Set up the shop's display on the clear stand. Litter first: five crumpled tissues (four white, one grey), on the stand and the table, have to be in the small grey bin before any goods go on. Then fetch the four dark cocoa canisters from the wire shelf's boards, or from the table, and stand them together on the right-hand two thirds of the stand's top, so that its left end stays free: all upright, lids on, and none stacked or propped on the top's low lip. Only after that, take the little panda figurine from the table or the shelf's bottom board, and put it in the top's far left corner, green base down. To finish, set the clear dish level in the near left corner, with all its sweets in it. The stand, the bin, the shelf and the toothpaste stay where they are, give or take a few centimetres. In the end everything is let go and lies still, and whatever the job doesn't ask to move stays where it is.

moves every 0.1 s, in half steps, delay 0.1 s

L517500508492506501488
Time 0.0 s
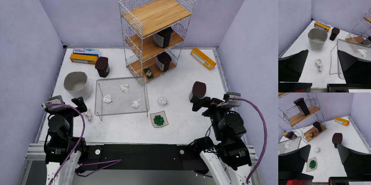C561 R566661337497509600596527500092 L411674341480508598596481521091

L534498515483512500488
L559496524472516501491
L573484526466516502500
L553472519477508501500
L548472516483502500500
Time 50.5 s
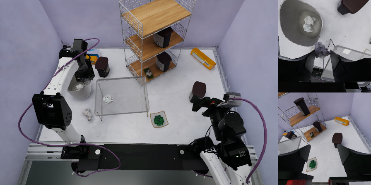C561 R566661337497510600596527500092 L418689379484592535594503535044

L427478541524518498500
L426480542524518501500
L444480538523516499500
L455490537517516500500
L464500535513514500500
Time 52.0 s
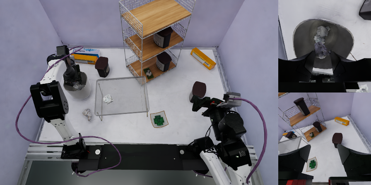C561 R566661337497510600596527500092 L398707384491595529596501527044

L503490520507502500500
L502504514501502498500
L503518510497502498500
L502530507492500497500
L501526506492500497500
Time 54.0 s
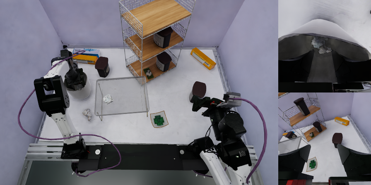C561 R566661337497510600596527500092 L398717384494598521596500527054

L502494504
hold
L504502495
L504502495
L502502497
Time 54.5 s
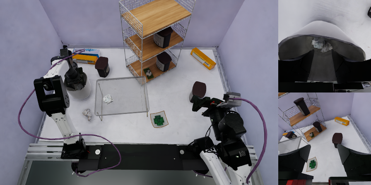C561 R566661337497510600596527500092 L398716385494598521596500527054

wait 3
L500488503503500502500
L499474504508500503500
L500446507516500505500
L497418510525500506500
L499386512534500508500
L500368510540502510500
L512380501534498508523
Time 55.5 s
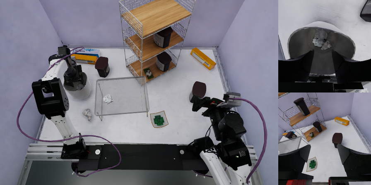C561 R566661337497510600596527500092 L398708386493595529597499526054

L522400491525494506523
L541424475515488504517
L557436463506482502500
L552444464503480502500
L553448455503474502500
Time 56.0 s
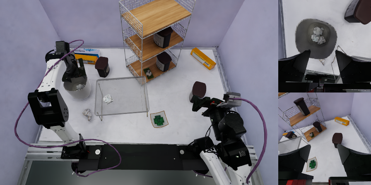C561 R566661337497510600596527500092 L404694384491591540596498527077

L550450453503470502500
L554448450503468502500
L562452446503468502500
L562458444500466503500
L558460446500466503500
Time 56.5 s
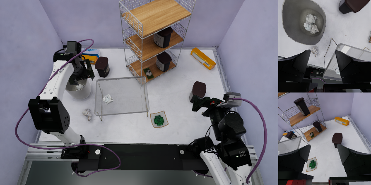C561 R566661337497510600596527500092 L419688375487592536593498538077

L557464443502466504500
L557466443503466502500
L554468443505466504500
L554470440505464504500
L550472443505464504500
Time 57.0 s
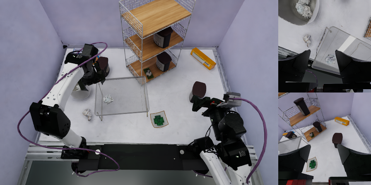C561 R566661337497510600596527500092 L432685366484594531588499547077

L546474445505466504500
L527474460506470505500
L518476466506474505500
L511478471508476506500
L512482474508480506500
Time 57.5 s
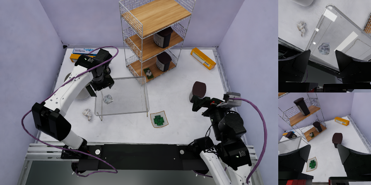C561 R566661337497510600596527500092 L445683357480594527581500559077

L511484476506482505500
L504482481508484506500
L501482486508484506500
L500484487508486506500
L498486489508488506500
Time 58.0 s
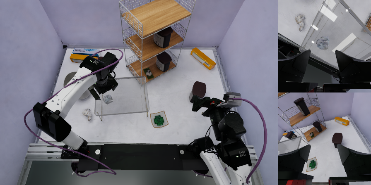C561 R566661337497510600596527500092 L449683353479594525577500564077

L497486490506488505500
L497488490506490505500
L492486494506492505500
L490488497507494508500
L486488499507494508500
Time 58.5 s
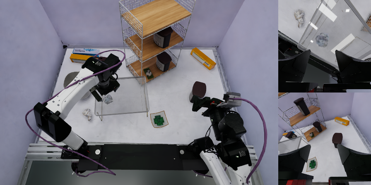C561 R566661337497510600596527500092 L452682351478594525575500566077

L484488501507496508500
L486490502507496508500
L486490502507496508500
L486490502506498505500
L490490500
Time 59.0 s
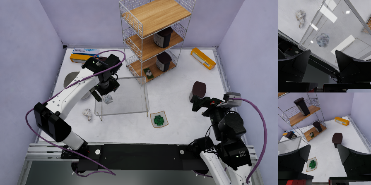C561 R566661337497510600596527500092 L451682351476594525574501567077

L493492500
L496494499
hold
hold
hold
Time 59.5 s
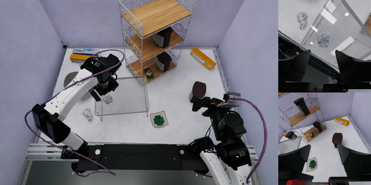C561 R566661337497510600596527500092 L450681351475593527574500568077

hold
L496522505
L492540511
L492558514
L491564516
L497558518
L501544516
L502536514
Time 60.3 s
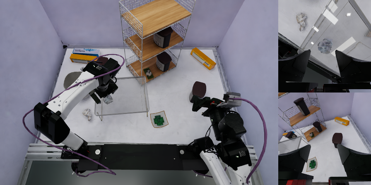C561 R566661337497510600596527500092 L448689352473593526573502568077

L503532510
L501532506
L500530503
L500524503
L500522503
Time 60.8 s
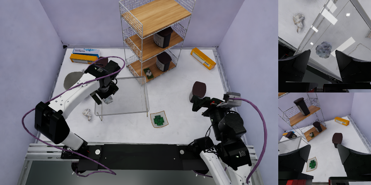C561 R566661337497510600596527500092 L448693353474593527573501568077

L502522501
L500524500
L498524499
L498518499497502500494
L498516499497502500494
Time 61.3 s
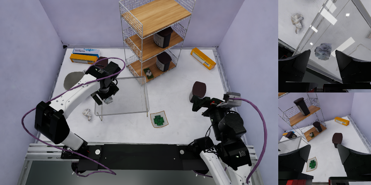C561 R566661337497510600596527500092 L448695353474593527573500568076

L498514499497502500488
L500514497497502500488
L500514497497502500488
L500514497497502500488
L500512497497502500488
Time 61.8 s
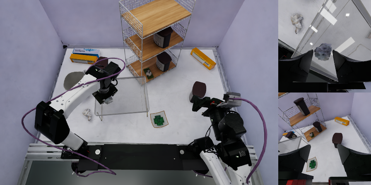C561 R566661337497510600596527500092 L448696353474593527573500568059

L498508499497502500488
L498508496497502500488
L498508496497502500488
L498508496497500500488
L498508496497500500488
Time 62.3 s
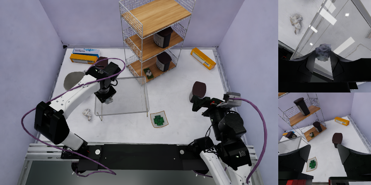C561 R566661337497510600596527500092 L448696353475593528574500567040

L498508496496500499494
L498508496497500500494
L498508496496500502494
L498508496496500502504
L498508496
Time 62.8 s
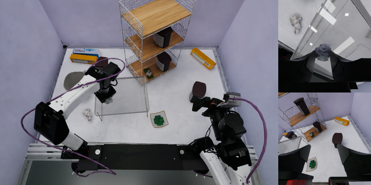C561 R566661337497510600596527500092 L448696353475593528574499567040

L500508497
L500508497
L500508497
L500508497
L500508497
L500508497
L500508497
L500508497
L500508497
L500508497
L500486497
L500466497
L487446508499500502500
L476426519503500502500
L460420537510498500500
L447426545513500502500
L445438544512502504500
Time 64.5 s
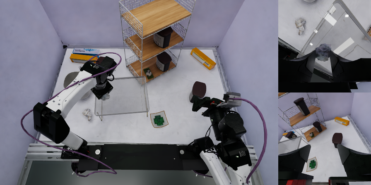C561 R566661337497510600596527500092 L444689356474592528573500568040

L439450549514504505500
L437456555516504505500
L431462563519504504500
L452466554520504503500
L455472561522506501500
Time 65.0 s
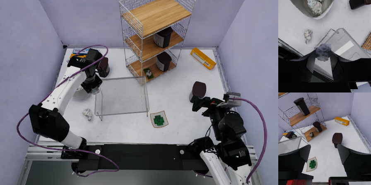C561 R566661337497510600596527500092 L430686363470591529571501571040

L452478564524506501500
L438484571524504501500
L452486559520502500500
L456488559520504500500
L457492565523506499500
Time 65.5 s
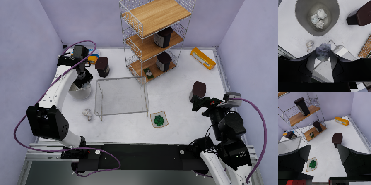C561 R566661337497510600596527500092 L418685371468588535570496572040

L442500572523506499500
L453500560520504500500
L452498564520506500500
L454498568523508499500
L448500571523506499500
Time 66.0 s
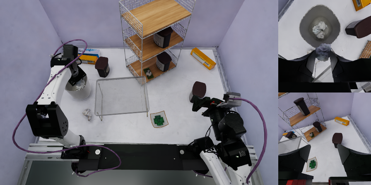C561 R566661337497510600596527500092 L407688377468586541570492571040

L443512567517504500500
L451516566516506499500
L472536554506508499500
L485554544497506498500
L498560533491506496500
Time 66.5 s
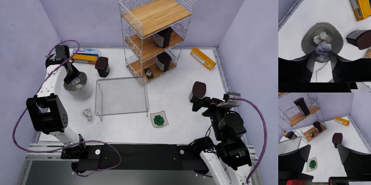C561 R566661337497510600596527500092 L397695384468585542569491571040

L501558528491504496500
L504530525
L502504524
L504486525510502500500
L504482525510502500500
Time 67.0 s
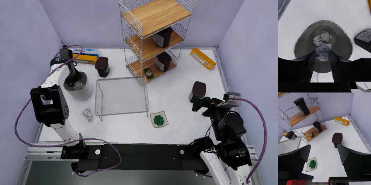C561 R566661337497510600596527500092 L397706385470590533570497571039

L504484525510502500500
L503484522510502500500
L503494522506502499500
L502506517501502498500
L503520512497502498500
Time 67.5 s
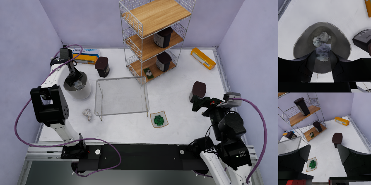C561 R566661337497510600596527500092 L397706386471589535570496571039

L502528511494500498500
L502518511
L501516508496500499500
L501512508
L501512508498500499500
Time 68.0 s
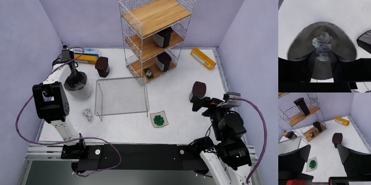C561 R566661337497510600596527500092 L397712385472591530570498571039

L501512508498500499500
L501514506496500499500
L502514504
L502514504496500499500
L501506506
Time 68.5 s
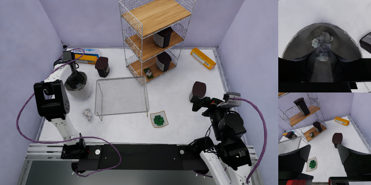C561 R566661337497510600596527500092 L396715385472592527570500571039

L501502506
L502498507500500500514
L502494507500500500511
L502494507500500500509
L501494506
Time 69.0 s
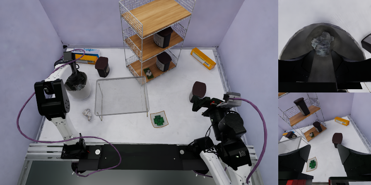C561 R566661337497510600596527500092 L396716385472592526570501571051

L502494504
hold
hold
L501502496
L500502497
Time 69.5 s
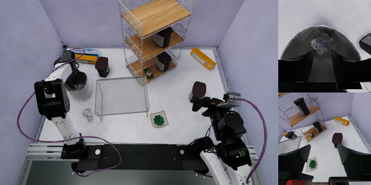C561 R566661337497510600596527500092 L396715386472592527570500571051

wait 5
L500484503507500500500
L499468504512500501500
L501436508520502503500
L502404511529502504500
L504380511536502505500
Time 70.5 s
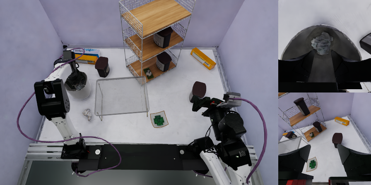C561 R566661337497510600596527500092 L396714386472592528570500571051

L504374508538502506500
L511396486528500503519
L516420465518500499519
L522444437508498493514
L528460416500496490500
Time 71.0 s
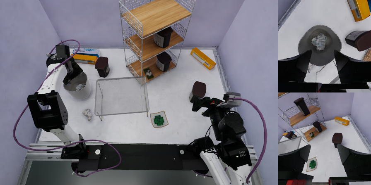C561 R566661337497510600596527500092 L397694386470584544571489570069

L531478408494494488500
L534500403491494486500
L535518402489492484500
L536528405488492483500
L537538406488492483500
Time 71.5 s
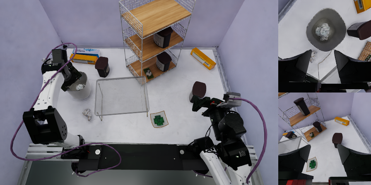C561 R566661337497510600596527500092 L402690371473587542568486572069

L537544413488492483500
L539554410486492482500
L530542433490494487500
L529548437491492486500
L528554439491492486500
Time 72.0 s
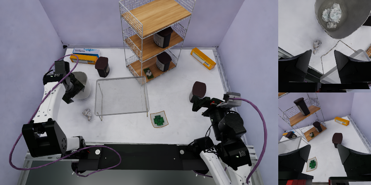C561 R566661337497510600596527500092 L407696357478591534564487576069

L528566431489490484500
L525554446492492487500
L524546458496494489500
L523538469497496490500
L521540471497496490500
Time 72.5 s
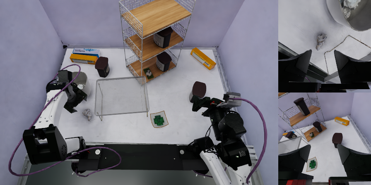C561 R566661337497510600596527500092 L410705347483595526560489579069

L520536473498496493500
L517532478499496494500
L514526481499496494500
L512524484501496496500
L512524484499496494500
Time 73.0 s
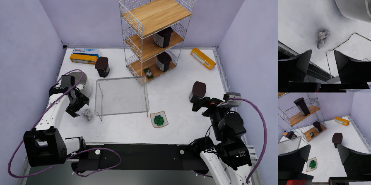C561 R566661337497510600596527500092 L413710343485596523558490581069

L513524482499498494500
L511524481499498494500
L511520486
L510516487
L509512492
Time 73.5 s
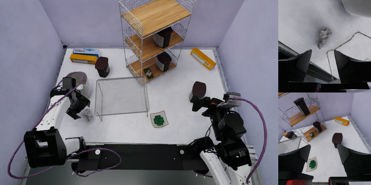C561 R566661337497510600596527500092 L413712341486597522557490581069

L506510492
L507512490
L507512490
L506510492
L504504498
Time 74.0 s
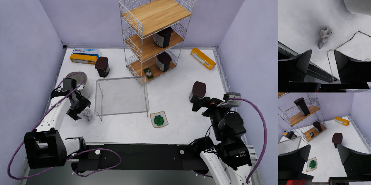C561 R566661337497510600596527500092 L414713340487597522557489582069

hold
hold
hold
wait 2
L499522502502504501500
L500544507502506501500
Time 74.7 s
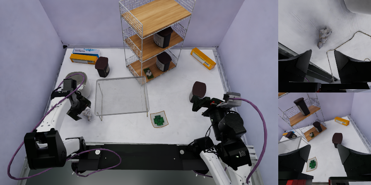C561 R566661337497510600596527500092 L415714340487597523557488582069

L499560512502508501500
L497560520503508502500
L495552526505508504500
L495536526505510504500
L493528522505508504500
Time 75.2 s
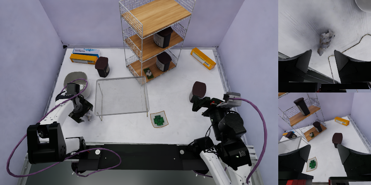C561 R566661337497510600596527500092 L415724340488597521557489581069

L493524520505508504500
L492524514503506502500
L493524510
L494518508
L494518508
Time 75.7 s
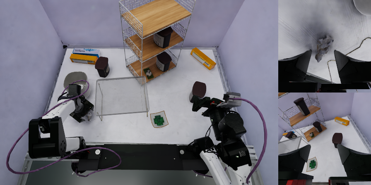C561 R566661337497510600596527500092 L414728343488596524559488580069

L492518507
L494518505
L495514504
L496512502499504502494
L496512502499504502494
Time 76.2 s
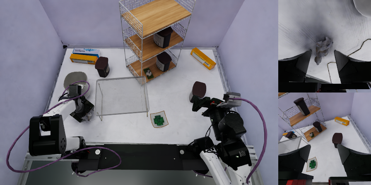C561 R566661337497510600596527500092 L414730343488596525559487579069

L493512502499504502488
L495512504499502502488
L495510504499502502488
L496510505500502500488
L497510508500502500488
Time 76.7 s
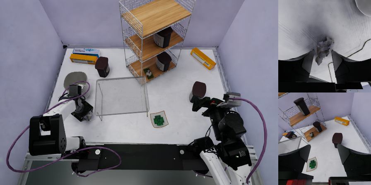C561 R566661337497510600596527500092 L414730343487596524560489579051

L498508506500502500488
L500508507500502500488
L500508510503500500488
L499506512504500498488
L500506513504500498488
